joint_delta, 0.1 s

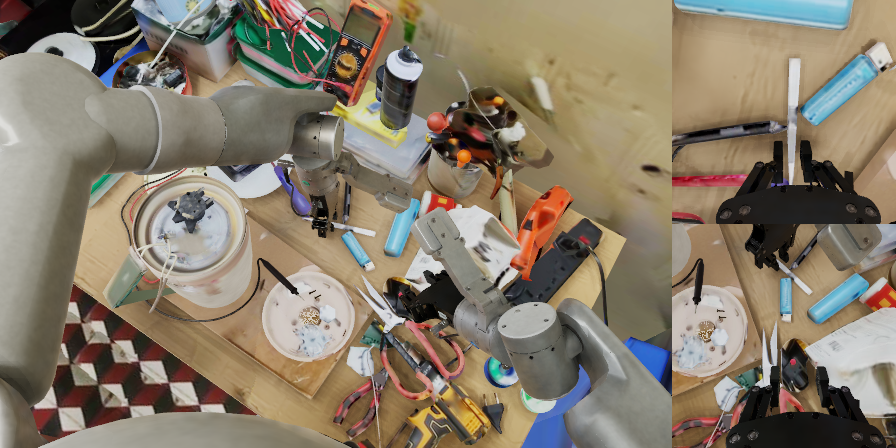R joints 58 31 -84 -97 61 44 0, 415 59 140, 26 58 -77, 91 -42 0, 33. L joints -81 33 127 -62 -53 30 -38, 478 253 18, 4 -10 -99, -94 -34 0, 16. Camera 126 11 937, 35 23 -91, 55 -84 0

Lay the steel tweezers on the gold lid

R500500500500500500500499 L507492501511502492499501
